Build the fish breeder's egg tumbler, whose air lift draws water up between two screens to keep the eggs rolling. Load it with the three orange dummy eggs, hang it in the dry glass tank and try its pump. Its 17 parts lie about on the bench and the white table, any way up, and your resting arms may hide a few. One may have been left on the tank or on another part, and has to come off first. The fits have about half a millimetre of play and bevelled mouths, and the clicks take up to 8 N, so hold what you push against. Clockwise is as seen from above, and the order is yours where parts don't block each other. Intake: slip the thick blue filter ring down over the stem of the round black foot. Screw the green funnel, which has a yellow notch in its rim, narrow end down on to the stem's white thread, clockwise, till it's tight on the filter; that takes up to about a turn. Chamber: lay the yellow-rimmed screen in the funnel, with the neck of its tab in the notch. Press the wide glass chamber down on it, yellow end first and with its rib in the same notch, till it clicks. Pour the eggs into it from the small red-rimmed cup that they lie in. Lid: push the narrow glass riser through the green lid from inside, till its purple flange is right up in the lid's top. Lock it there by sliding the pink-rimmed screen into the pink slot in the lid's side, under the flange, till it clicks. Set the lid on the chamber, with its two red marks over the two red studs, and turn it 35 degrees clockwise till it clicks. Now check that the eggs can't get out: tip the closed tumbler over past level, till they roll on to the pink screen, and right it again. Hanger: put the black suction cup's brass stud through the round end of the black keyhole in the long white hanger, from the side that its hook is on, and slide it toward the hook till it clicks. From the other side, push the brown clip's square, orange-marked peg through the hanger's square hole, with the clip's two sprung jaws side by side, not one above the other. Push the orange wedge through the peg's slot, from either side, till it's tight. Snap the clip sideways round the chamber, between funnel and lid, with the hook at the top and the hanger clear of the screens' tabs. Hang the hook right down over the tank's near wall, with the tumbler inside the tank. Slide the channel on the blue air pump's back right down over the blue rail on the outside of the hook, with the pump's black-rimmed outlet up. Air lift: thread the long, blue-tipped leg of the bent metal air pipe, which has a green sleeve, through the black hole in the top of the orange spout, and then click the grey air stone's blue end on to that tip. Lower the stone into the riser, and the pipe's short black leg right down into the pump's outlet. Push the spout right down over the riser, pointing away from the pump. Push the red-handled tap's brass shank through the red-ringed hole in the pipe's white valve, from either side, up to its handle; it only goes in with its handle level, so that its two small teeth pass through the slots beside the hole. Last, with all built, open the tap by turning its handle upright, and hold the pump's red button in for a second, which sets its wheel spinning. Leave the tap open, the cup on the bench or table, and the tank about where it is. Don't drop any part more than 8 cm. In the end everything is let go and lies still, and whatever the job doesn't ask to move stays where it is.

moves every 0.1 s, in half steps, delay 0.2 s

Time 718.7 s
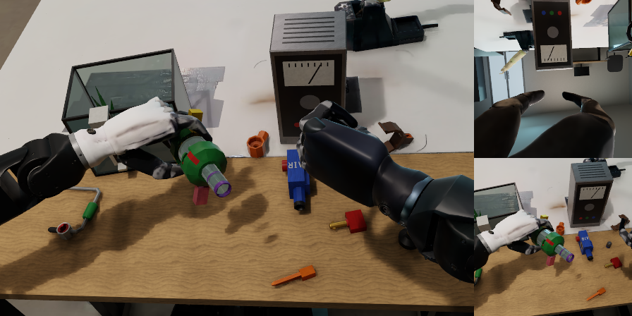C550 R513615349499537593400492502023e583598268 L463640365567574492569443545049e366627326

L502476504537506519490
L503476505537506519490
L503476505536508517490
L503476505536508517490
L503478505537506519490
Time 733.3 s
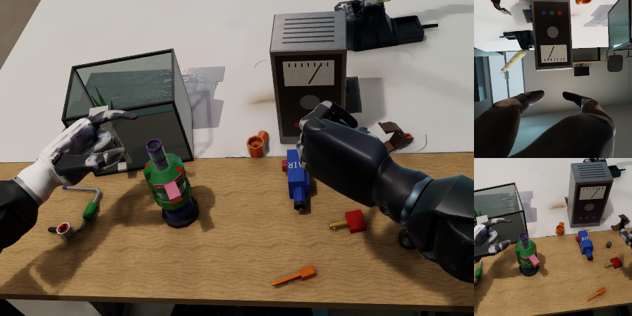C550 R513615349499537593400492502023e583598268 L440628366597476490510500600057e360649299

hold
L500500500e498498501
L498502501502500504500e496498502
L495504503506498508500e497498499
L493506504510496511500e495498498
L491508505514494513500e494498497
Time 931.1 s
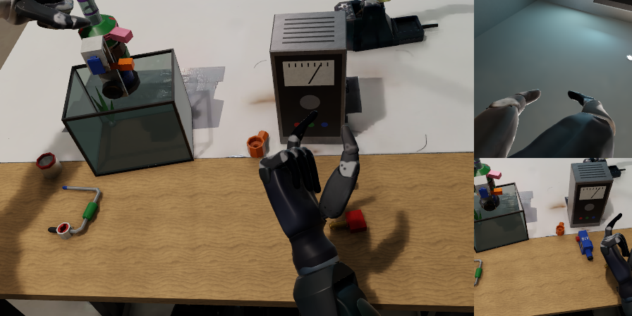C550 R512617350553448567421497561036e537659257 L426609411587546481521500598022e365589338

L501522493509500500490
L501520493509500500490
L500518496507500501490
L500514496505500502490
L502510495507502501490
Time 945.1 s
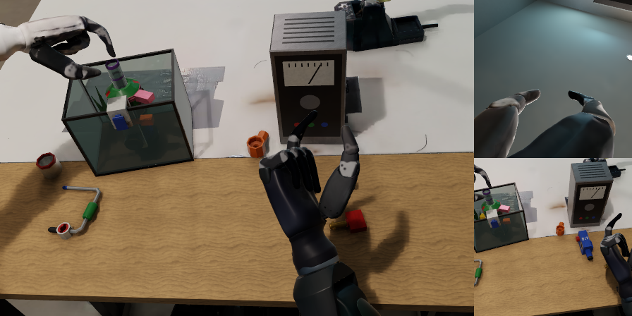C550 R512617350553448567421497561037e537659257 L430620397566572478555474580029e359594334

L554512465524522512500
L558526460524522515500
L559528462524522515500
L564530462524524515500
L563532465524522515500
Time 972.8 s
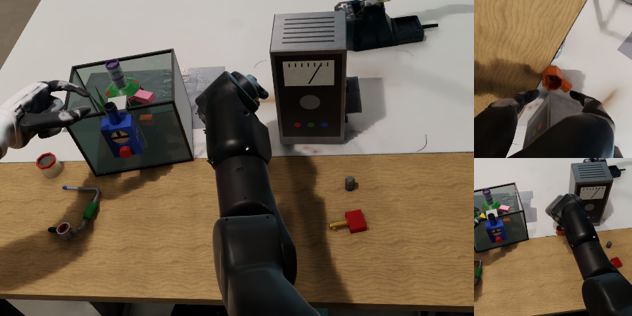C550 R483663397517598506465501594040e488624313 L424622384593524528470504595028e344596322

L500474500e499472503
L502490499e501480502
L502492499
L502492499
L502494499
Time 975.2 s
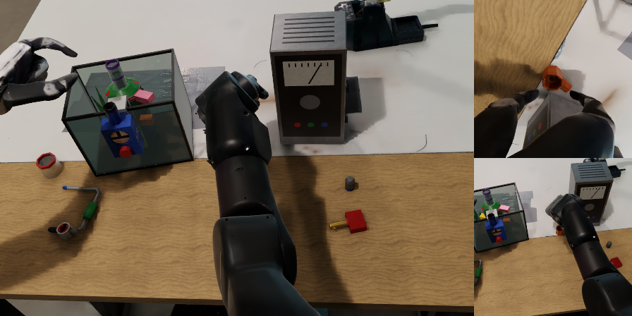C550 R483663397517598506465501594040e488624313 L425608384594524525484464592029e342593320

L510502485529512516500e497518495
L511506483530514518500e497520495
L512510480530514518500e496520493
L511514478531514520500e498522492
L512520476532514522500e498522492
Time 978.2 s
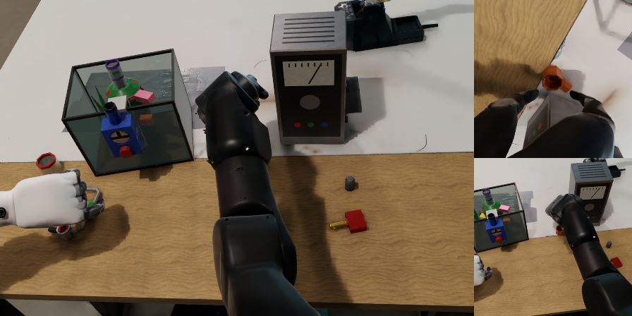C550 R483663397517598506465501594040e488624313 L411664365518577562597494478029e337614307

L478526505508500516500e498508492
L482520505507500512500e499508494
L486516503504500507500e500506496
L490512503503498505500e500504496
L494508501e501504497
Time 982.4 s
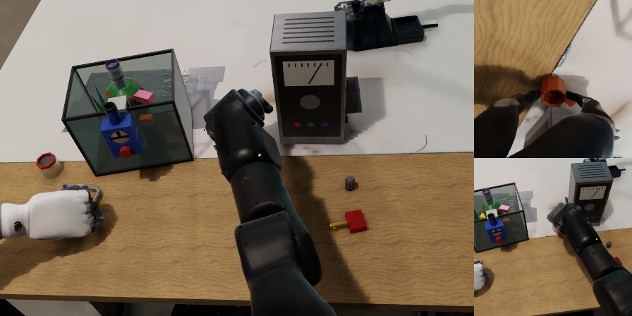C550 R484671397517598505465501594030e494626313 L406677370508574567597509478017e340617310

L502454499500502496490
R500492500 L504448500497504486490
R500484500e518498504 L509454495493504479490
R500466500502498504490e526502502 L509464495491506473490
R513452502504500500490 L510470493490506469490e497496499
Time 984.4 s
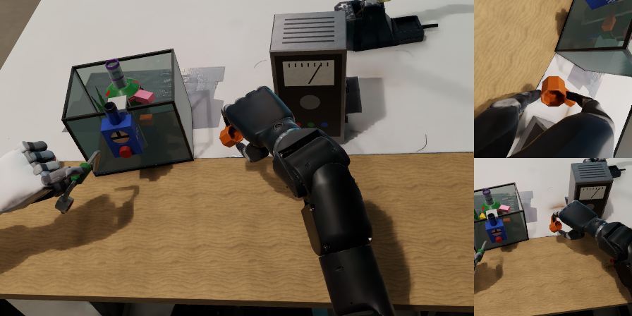C550 R477647381446574540465437570030e520650291 L419644364581541542551416481017e344626307

R505490475509492529490 L518476484484500461490
R498486474508494532490 L519476481484500461490
R496488475508494532490e526508473 L520474483483498459490
R493488474507494535490e533504476 L520474483484498461490
R500492475502494530490 L520474483484498461490
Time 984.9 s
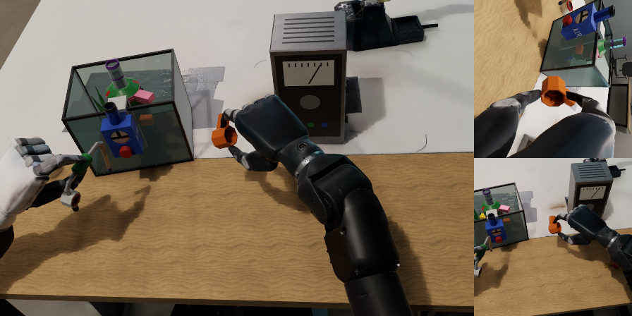C550 R477642375427554541477424561030e525653285 L422638362590520539525404492017e348635303

R503490476502494533490 L518472484484496461490e537558463
R496486475503494535490 L520472483485496463490e543564457
R491484475499496537490e505510479 L518474484482496462490
R489482474497496538490e508508480 L518474484482496462490
R491488475495496534490 L518474484483494464490
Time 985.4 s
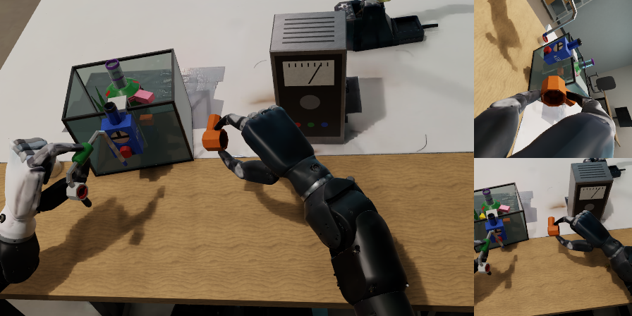C550 R476637369411527538499417556030e527655280 L427630359591495542493400505017e356647297

R494486476494498535490 L520472483483494464490e571562449
R489484474492498536490 L520472483483494464490e583564443
R488480473492498536490e495512478 L516472483483490459490
R488480473490500537490e499510476 L518472484482490462490
R488486473487500532490 L519468485482492462490
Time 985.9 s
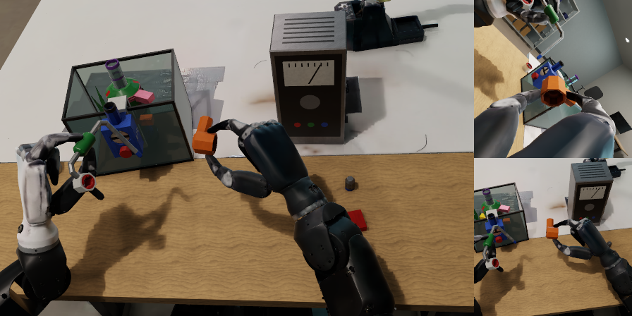C550 R474631362406495534526425561030e525658274 L433621356582473550459410518017e372660287

R491484473484500533490 L519468485483492464490e602538453
R488482473483500536490 L519468485483492464490e612534450
R483482477484502533490 L515470485483490464490
R483482480484502529490e465514471 L515470485485492467490
R482484487488502520490e478508484 L511480487489496479490
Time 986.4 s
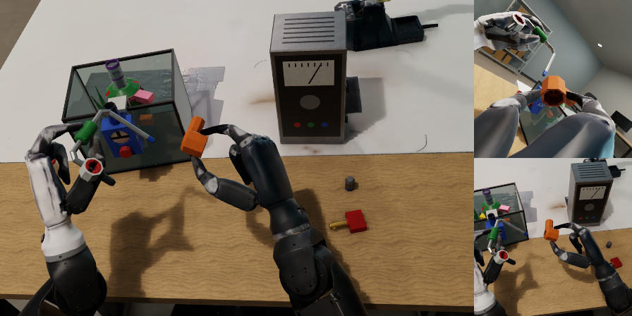C550 R471627356411473536545443569030e520661268 L438612354567459562434430526017e392667279

R483490493496500509490 L509488491494498489490e550504476
R486492499497500504490 L503494494497498495490e538502478
R488490502496500505490 L500496496498498492490
R486490503 L500498496
R486492503 L500498496
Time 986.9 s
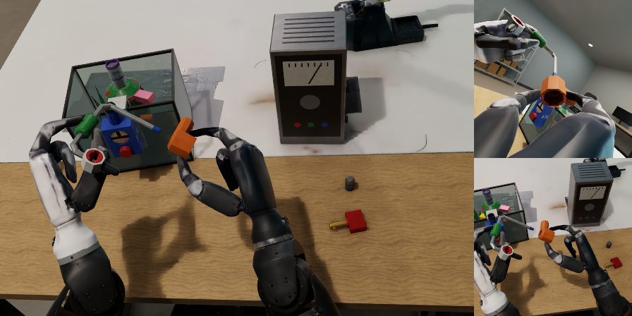C550 R468625355414468538550451571030e516663266 L440609353561456566426439528017e404669275

R490494503
R496496502
hold
hold
hold
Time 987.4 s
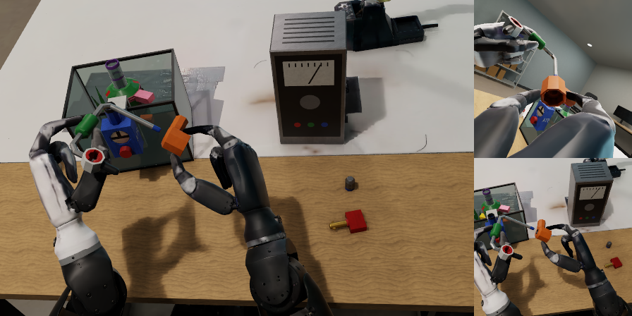C550 R467624355414467539551453572030e514663266 L440609352560455566425440528017e406669274

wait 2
R496496502502500499490
R494494501504500500490
R490492503
R488490504502498499490
R488490504
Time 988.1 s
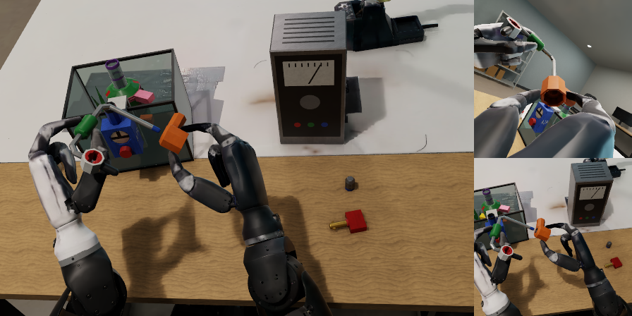C550 R466623355414466538551452571030e514663267 L440609352560455566425440527017e406669274

R488492504
R486494503
R486492503
R488492502
R489492501
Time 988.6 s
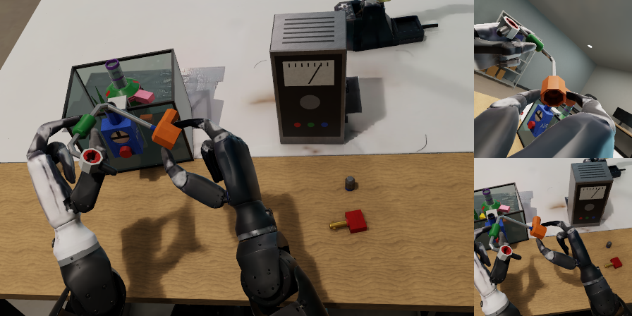C550 R463621357414467538550452572030e512662269 L439608352560455566425440527017e406669274

R494494501
R496496500
hold
hold
R492494502
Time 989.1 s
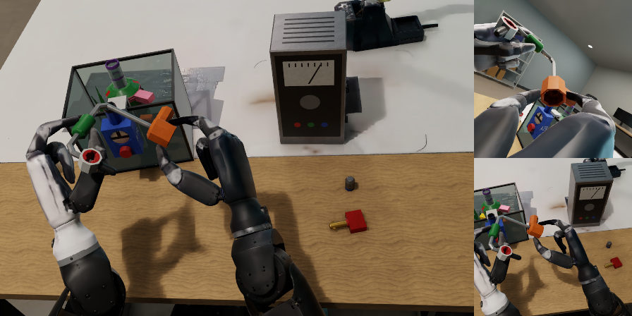C550 R462621357414466538550452572030e511662270 L439608352560454566425440527017e406669274

R484490504
R475484509503498501490
R469482510
R477486508
R482488505
R483490507
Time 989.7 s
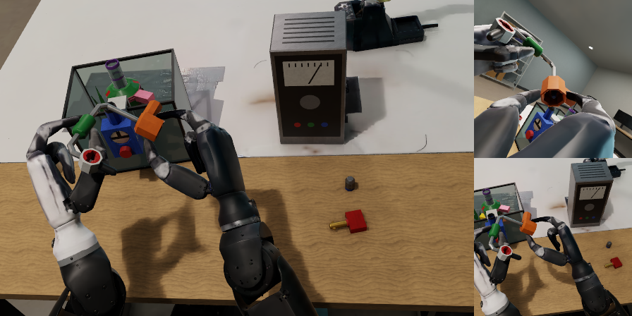C550 R458618359413466537550451572030e509661272 L439608352560454566425440527017e406669274

R483490507e502494517
R485490506e505492518
R490494503
R493494504
R491494505
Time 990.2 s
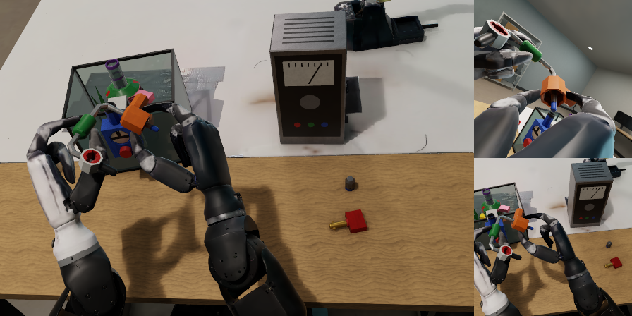C550 R454616360413466537550451571030e507660275 L439608352560454566425440527017e406669274

R489494506501498502490
R493496504
R498496501
hold
hold
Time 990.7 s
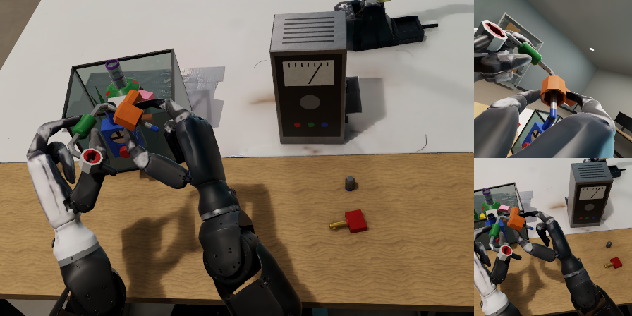C550 R452615361413466536549450572030e506659277 L439608352560455566425440527017e406669274

hold
R502500499501500502515
R502500499500500500515
R501500502500500500510
hold
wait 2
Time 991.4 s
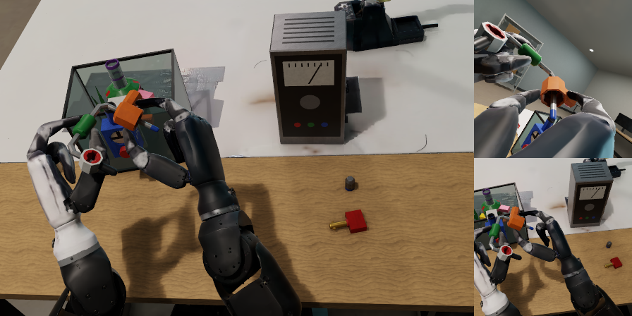C550 R452614360413465535549450571034e507659277 L439608352560455566425440527017e406669274

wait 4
R507504496
R514506493
R532518488497500499500
R547526486495500496500
R564542493489500488500
R570548499486498482500
R554540503489500483500
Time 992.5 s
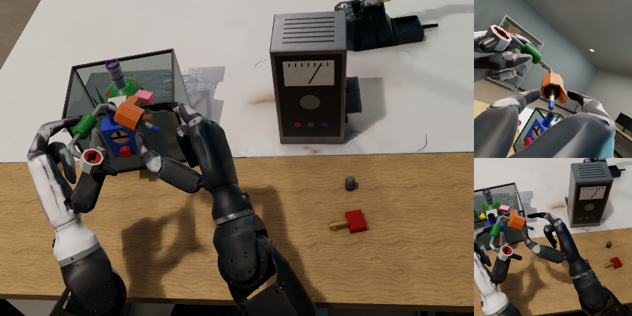C550 R459617358412467535547451573034e513660274 L439608352560455566425440527017e406669274

R553540506487500480500
R557546509482496478500
R559544510483496477500
R563542512485498476500
R564542514482496475500
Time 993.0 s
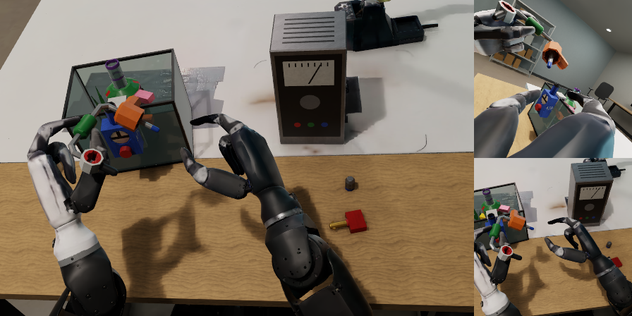C550 R472627360407486535537455581034e528658272 L439608352560455566425440527017e406669274

R559538514483496477500
R562538515485496476496
R564544514482496475500e552472504
R564540514483498477500e543474504
R562538515483498477500
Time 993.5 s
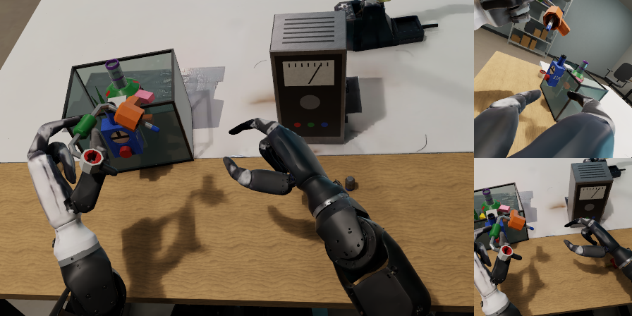C550 R485636363405509530524461589034e542652273 L439608352560455566425440527017e406669274

R564542514482496475500
R561536513485496476500
R561536513485496476500
R561540513482496475500
R557536513484496479500
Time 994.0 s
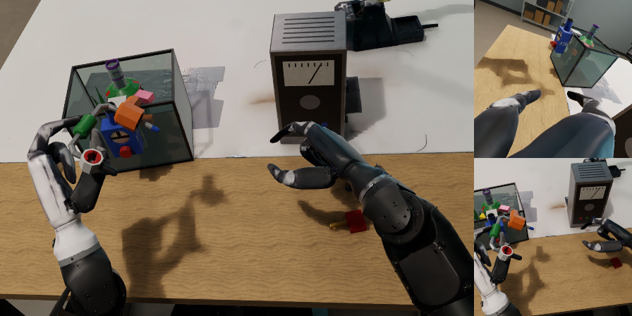C550 R498645366407530524515471594034e552644276 L439608352560455566425440527017e406669274

R558534512484496479500
R561538513482494475500
R557534513485496476500
R558530517485496476500e509470527
R559536514483494477500e505470531
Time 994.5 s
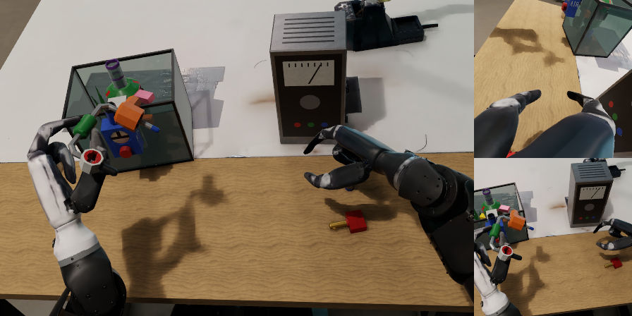C550 R510654368413547515507482598034e558636280 L439608352560455566425440527017e406669274

R553532515485496481500
R548526513488496481500
R540522511489496483500
R532520510490498485500
R526516507493498488500
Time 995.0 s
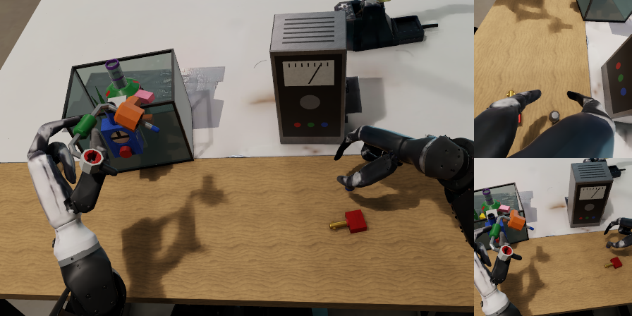C550 R523662372422563503500496600034e559629287 L439608352560455566425440527017e406669274

R521512505495498491500
R515512503496498493500
R514512501495498494500
R512512501495498494500
R512512501496498493500
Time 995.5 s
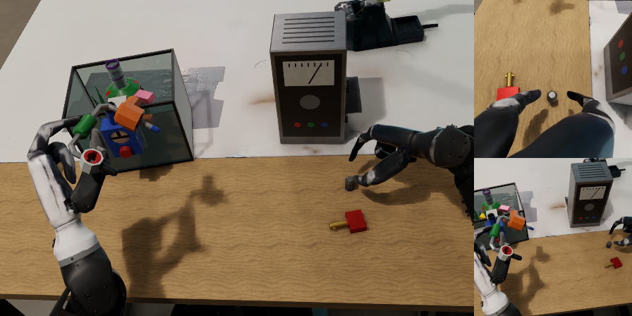C550 R528665373427568500499500600034e559626291 L439608352560455566425440527017e406669274

R510512502496496493500
R509510500495498496500
R503504501
hold
R498504496
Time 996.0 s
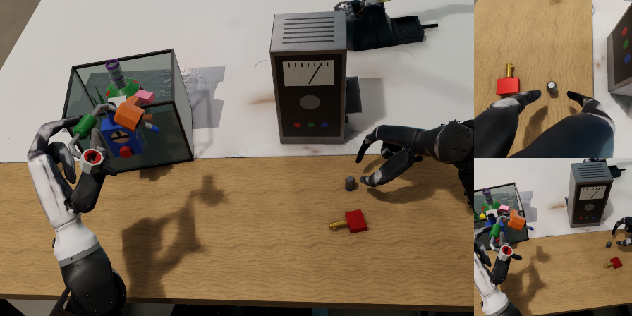C550 R530666374429570497499502600034e558624293 L439608352560455566425440527017e406669274

R500506496
R500506496
R503506496
R501504497
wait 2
R497506499
R496508500
R490518498
R487524498
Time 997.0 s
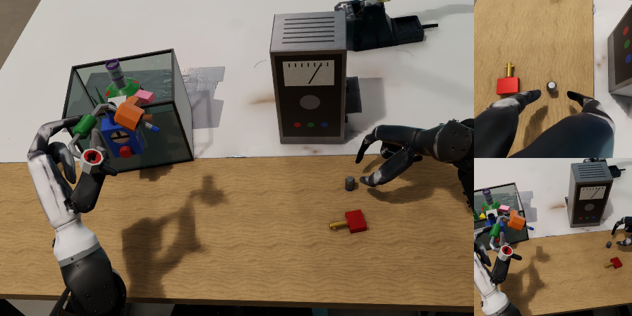C550 R530666374430571497498503600034e558625293 L439608352560455566425440527017e406669274

R489520497
R490516498
R493516499500502500500
R492516497
R492516497
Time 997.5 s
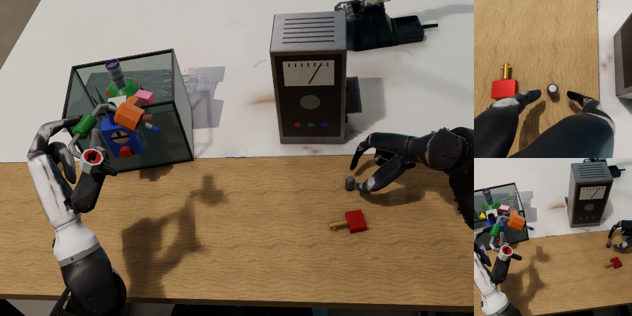C550 R527671373430571496498503600034e556626293 L439608352560455566425440527017e406669274

R496510500
R496510500
R496510500
R497508499
R499506498
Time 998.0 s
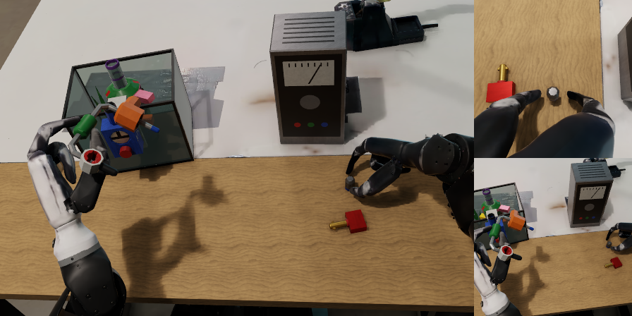C550 R526673373430571496498504600034e555628293 L439608352560455566425440527017e406669274

R500502500500502500468
R501502502500502500468
R503502501500502500490
R500500500500500500490
R500500500500500500490
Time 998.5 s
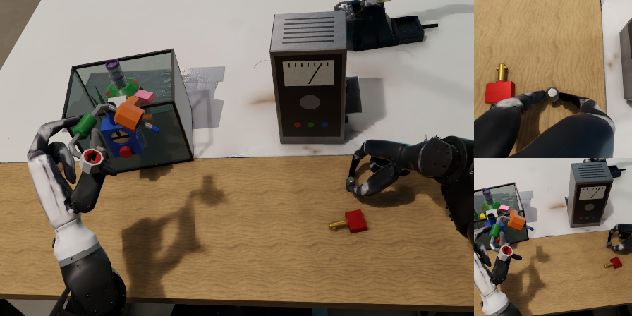C550 R526674373430571496499504600015e555628293 L439608352560455566425440527017e406669274

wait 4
R500492500 L504502503496504500490
R500484500 L505502506494508501490
R497464499503500501490 L510502515490516498490
R496448497507500501490 L513500520486524496490
R485440492516500501490 L515498524483528498490
R474442484523502501490 L515492524483530498490e497498520
R462448475531500504490 L515492524485530497490e500496522
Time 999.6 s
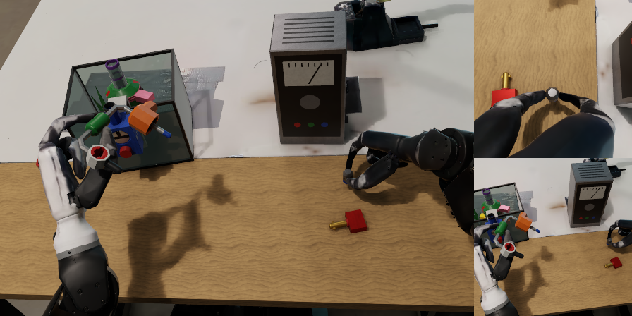C550 R523665373430571500499499600015e558628289 L443611355570462560430446547017e404668276

R459456470536500504490 L513492525484530495490
R457462466536500504490 L514492527482530496490
R455462465536500504490e489550445 L514490527485530497490
R451460467536502504490e480552449 L517490527485532497490e498490539
R445460468535502506490 L517490527485532497490e502490542
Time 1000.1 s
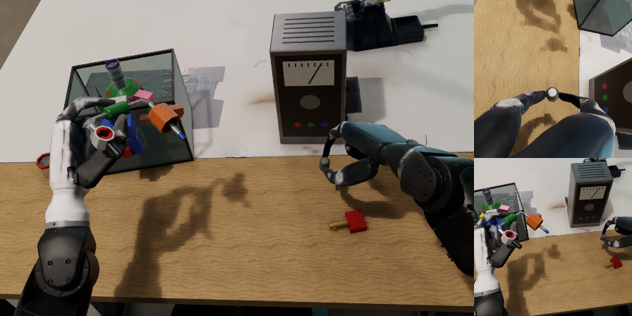C550 R513652367429567523499466594015e560635278 L447611361584468544446459574017e402667282

R442460467535498506490 L513490529484530495490
R447458469537500505490 L516492530483530498490
R448456471537500505490e459550465 L514494531483530498490
R446458470535500506490e450550470 L516492530483530498490
R442456472536498508490 L517492532483530498490
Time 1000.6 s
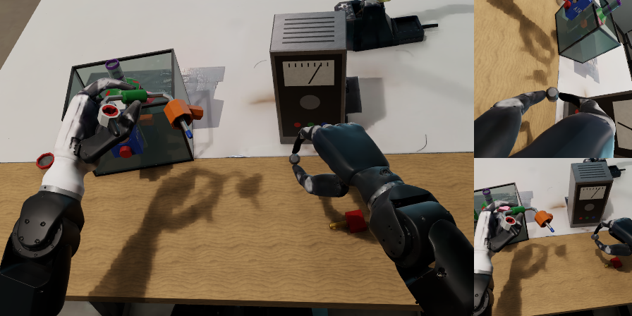C550 R501640360428554545500436577015e555645269 L451610367593470522470475592017e398664293

R441454470535498506490 L513498534488530507490
R442454472537500505490 L512494532487528500490
R442454472537498505490e444536484 L515492528486526499490e460456557
R442456472535498506490 L509492522489518501490e460458548
R444452475536498508490 L503492519496512502490
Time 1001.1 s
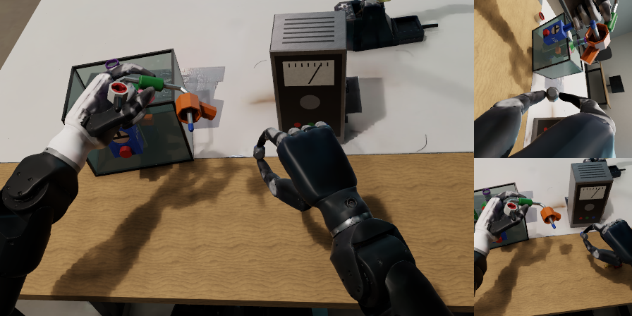C550 R488629353427534560502414551015e545653265 L456611373595468501496493600017e386656307

R447452476535498506490 L501494511
R450460479532498506490 L500496504e474478516
R462472484522498504490 L500496500e466476518
R470478491517500502490 L497496504
R475478495517500502490 L497494504
